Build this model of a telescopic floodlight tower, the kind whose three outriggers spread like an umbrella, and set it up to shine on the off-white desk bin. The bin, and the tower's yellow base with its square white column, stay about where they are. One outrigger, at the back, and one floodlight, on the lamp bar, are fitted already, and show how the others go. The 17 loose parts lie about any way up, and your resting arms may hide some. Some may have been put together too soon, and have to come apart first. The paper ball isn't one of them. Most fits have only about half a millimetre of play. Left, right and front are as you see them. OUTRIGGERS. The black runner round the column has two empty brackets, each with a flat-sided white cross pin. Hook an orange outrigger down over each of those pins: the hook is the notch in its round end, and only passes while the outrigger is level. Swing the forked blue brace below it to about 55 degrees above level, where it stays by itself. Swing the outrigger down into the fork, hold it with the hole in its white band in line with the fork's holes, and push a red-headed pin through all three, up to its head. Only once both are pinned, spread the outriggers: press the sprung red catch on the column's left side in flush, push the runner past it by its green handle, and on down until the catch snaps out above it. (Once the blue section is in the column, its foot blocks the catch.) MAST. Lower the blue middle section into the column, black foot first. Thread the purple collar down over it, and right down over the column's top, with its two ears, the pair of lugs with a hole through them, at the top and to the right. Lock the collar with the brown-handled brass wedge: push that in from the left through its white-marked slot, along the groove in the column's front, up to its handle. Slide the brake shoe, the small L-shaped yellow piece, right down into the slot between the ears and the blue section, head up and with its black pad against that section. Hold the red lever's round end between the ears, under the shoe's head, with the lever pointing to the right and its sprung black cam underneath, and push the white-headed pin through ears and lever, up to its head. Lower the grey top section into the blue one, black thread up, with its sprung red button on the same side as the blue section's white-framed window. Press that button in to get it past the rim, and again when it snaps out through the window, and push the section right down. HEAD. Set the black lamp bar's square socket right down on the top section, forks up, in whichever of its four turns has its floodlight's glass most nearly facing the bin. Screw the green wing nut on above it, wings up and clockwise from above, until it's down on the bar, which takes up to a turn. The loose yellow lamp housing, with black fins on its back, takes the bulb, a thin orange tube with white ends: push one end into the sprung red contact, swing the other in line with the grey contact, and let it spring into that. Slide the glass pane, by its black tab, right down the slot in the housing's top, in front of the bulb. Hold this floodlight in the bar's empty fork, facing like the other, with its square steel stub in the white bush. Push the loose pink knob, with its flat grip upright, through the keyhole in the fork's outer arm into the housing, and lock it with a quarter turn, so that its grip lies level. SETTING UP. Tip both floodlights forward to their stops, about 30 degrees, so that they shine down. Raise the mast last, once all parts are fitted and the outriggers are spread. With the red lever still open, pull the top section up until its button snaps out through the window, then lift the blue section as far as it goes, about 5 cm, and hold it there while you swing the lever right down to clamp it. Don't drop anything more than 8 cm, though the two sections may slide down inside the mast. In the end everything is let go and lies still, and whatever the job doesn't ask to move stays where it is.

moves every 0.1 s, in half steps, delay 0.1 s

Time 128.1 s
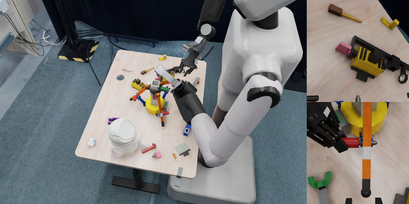C553 R542748486454575453430501571027e587622537 L532752466495574567566452558015e558696345

R490494497
R490494497
R490496497
R490496497
R490494497
R490494497
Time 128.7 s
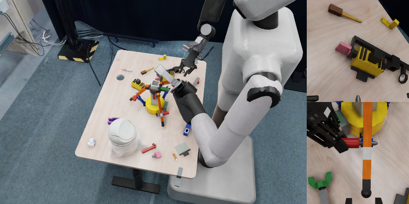C553 R542748486454575453430501571027e587622537 L532752466495574567566452558015e558696345

R490494497
R490494497
R490496499
R492496499
R490496499
R490494499
R490494499
R490494499
R490496497
R490496497
R490494497
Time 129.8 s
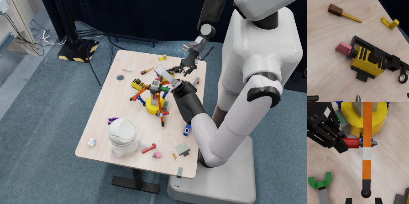C553 R542748486454575453430501571027e587622537 L532752466495574567566452558015e558696345

R490494499
R490496499
R492496495e508502501
R491494489498498504500e528508504
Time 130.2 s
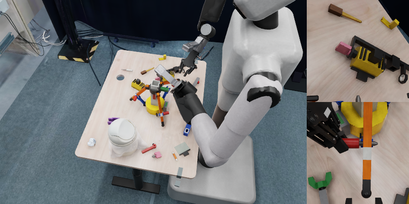C553 R542749486454576453430501571027e590623537 L532752466495574567566452558015e558696345

R491490481496496504500e558518506
R487488481494496506500e584528506
R483486485495498508500e600540499
R482490495497500508500e611548490
